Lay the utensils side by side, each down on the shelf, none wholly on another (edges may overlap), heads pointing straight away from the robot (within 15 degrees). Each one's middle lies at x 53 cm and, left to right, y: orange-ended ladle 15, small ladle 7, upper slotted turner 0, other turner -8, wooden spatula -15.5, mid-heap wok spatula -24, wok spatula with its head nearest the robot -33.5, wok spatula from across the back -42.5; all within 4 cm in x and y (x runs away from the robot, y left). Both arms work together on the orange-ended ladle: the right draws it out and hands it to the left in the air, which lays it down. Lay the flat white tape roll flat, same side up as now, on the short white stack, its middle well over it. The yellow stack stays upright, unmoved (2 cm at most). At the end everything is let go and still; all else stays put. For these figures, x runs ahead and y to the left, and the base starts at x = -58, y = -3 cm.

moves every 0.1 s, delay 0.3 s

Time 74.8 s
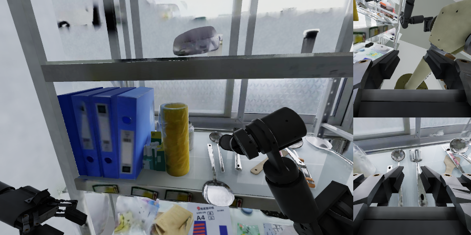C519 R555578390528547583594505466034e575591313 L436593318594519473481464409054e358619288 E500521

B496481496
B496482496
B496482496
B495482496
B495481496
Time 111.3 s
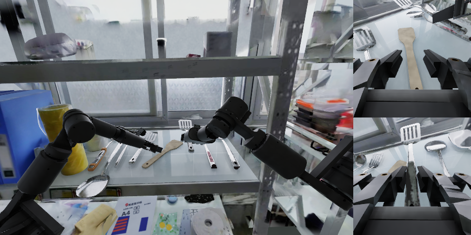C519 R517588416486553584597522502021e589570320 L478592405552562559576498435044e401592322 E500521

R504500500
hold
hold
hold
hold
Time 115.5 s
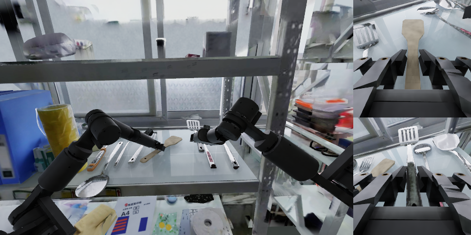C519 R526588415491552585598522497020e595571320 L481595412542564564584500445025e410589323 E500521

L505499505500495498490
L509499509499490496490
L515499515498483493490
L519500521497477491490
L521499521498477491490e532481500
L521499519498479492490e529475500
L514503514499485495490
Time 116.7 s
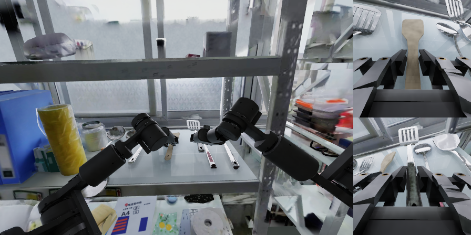C519 R526588415491552585598522497020e595571320 L492597424519563575598479492025e430581321 E500521

L500500500500500500517
L500500500500500500507
hold
hold
hold
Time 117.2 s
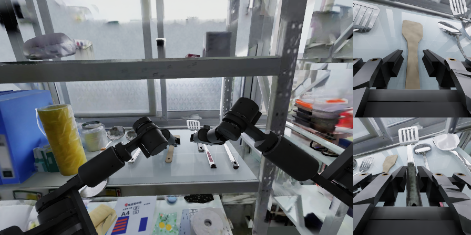C519 R526588415491552585598522497020e595571320 L492599425519563576598480493040e428581322 E500521

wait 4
L497490497
L495479494
L485473485
L474472477501501500500
L463481471503501500493e462514505
L457490467503501500493e457521502
L465496474502501500492
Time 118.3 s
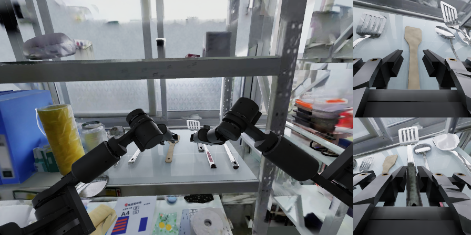C519 R526588415491552585598522497020e595571320 L488590420519562576598479492041e425580323 E500521

L477497483
L489500492
L497500498
hold
hold
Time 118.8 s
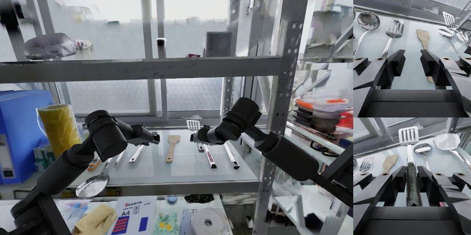C519 R526588415491552585598522497020e595571320 L472585407521559578597479490032e410586323 E500521

B499504506
B497508511
B495512516
B493515518
B492516520
B492516520
B492517520
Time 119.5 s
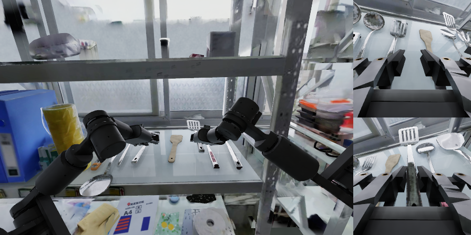C519 R525588415491552585598522497020e594571320 L471585407521559578597479490032e409586323 E500521

B492517520
B492517520
B492517520
B492516520
B494512514
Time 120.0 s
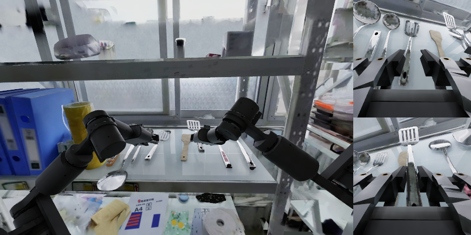C519 R525586408491552585598522497020e594568314 L471583400521559578597479490032e409584317 E500521

B496508509
hold
hold
hold
hold
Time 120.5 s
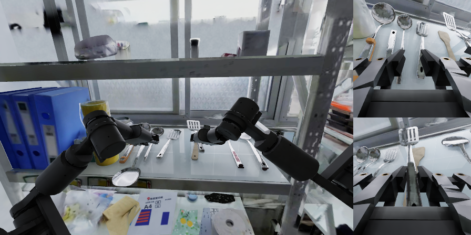C519 R525583415492552585597522496020e593565320 L471580408522559578597479489032e409581325 E500521

hold
R489503502498505500490
R479505503496509500490
R463508501495509501490
R456512502494509501490
R466514499496504500490 L494501494499500503500
R480513497 L488502487498499505500
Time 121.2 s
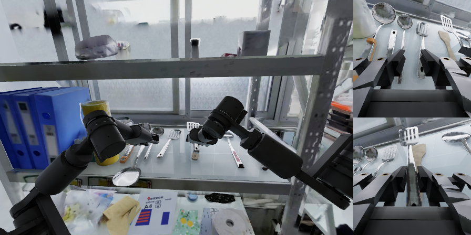C519 R522587411497555584597522489020e585566314 L471583403521559578597479489032e409584319 E500521

R493514500 L483502481497498507500
R498514500 L479503477496498509500
R500508500499500500517 L478503476496498510500
R500502500499500500517 L478503476496498510500e506497500
R500500499500500501516 L482503480497498508500e507500500
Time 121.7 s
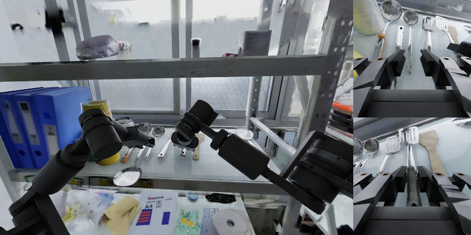C519 R508595412503559581596522480020e565561308 L465584397515564576599487492032e408582320 E500521

R500500500500500500506 L487502484497498505500
L493501492498499503500
L499499498
hold
hold
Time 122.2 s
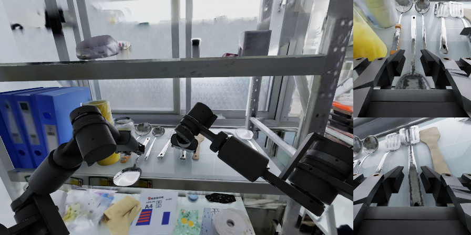C519 R508596412503560580596522480034e564562308 L455586387502569572600501496032e410580320 E500521

hold
R504491497
R506482495
R509473491502497498500
R511469488503494496500
R511476485506489491500
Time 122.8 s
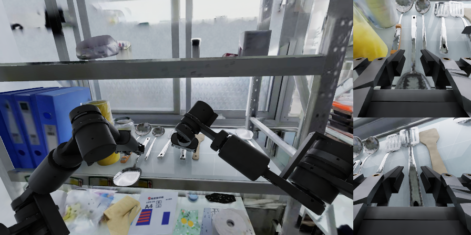C519 R508593411503560580596522480034e566562308 L455585386502569572600501496032e410580320 E500521

R508483482509484487500
R508489481511481484507
R508489480511480483507
R508489479511480483509
R507488479511479484506
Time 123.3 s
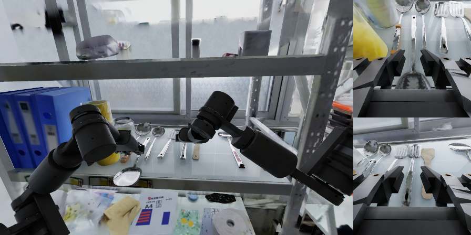C519 R512580403494550586600507503035e581561313 L455585386502569572600501496032e410580320 E500521

R507487480511479484507
R508487480512480484505
R507487479512479484507
R507488479511479484505
R507487479511480484507
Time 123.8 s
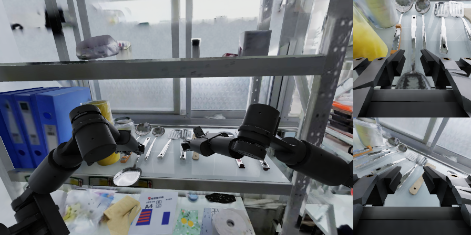C519 R515574391473537589588472539044e606561314 L455585386502569572600501496032e410580320 E500521

R507486479511480484505
R507486479511480484507
R507487479511480484505
R506487479511480485507
R506487480510481487505
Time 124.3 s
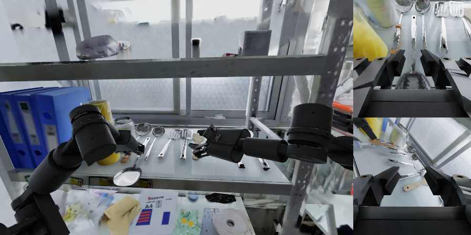C519 R517567379449532580553438558050e629555308 L455585386502569572600501496032e410580320 E500521

R506490486507487491505
R504493491504492494500e512488489
R501497496502496497500e505491494
R500498499
hold
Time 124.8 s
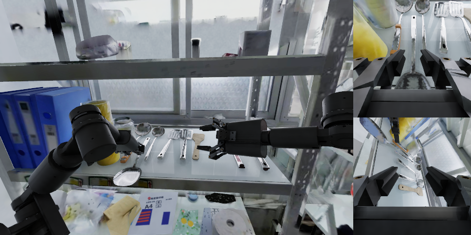C519 R520562369434533567517419556056e645549299 L455585386502569572600501496032e410580320 E500521

hold
hold
L500510502500501499500
L501520503
L500523503500501500500
L501520504
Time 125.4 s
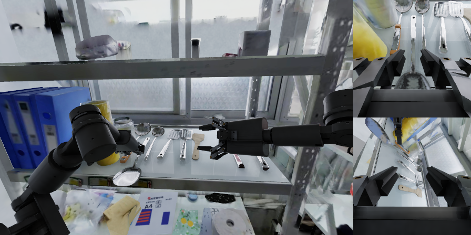C519 R519561368432534566514418556056e646547298 L455585386502569572600501496032e410580320 E500521

L500517504
L500514503
L500508502500501500469e502510497
L500503501500501499469e503507498
L500501500500500499480
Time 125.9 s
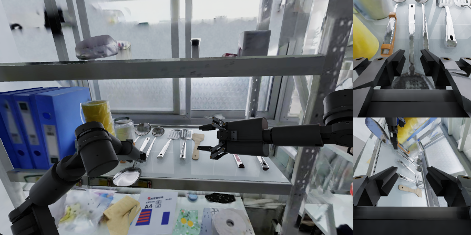C519 R519561368433534566514418556056e646547298 L456596388504570572600501494032e407588318 E500521

L500500500500500500480
L500500500500500500480
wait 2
L500492500
L500484500
L500476500
L500470500
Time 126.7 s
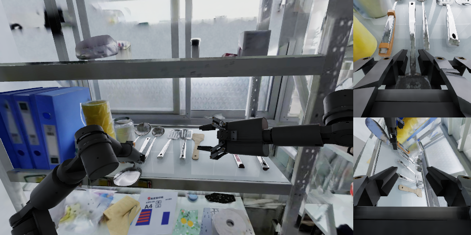C519 R519561368433534566514418556056e646547298 L456597388505569572600500493021e407589318 E500521

L500474500
L500480500
L500489500
L501496500
hold
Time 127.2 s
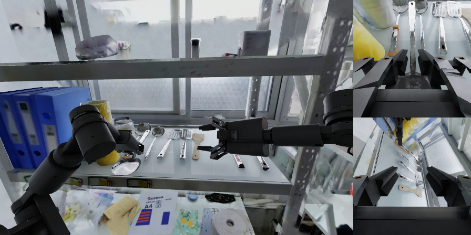C519 R519561368433534566514418556056e646547298 L456585388505569572600500493021e410581320 E500521

hold
hold
hold
L502498506502505501490
L505497511503510502490
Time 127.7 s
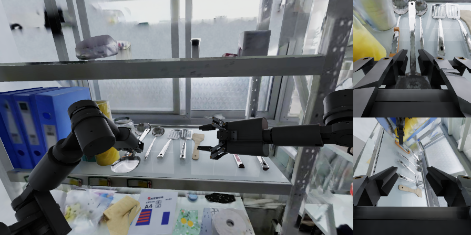C519 R519561368433534566514418556056e646547298 L456584388505570572600500493021e410579320 E500521

L508495519506517503490
L512493524508524504490
L512492527509526505490e475512496
Re501493497 L512491527509527505490e479511495
Re501492497 L513492523510526504490
L513492520511526505490
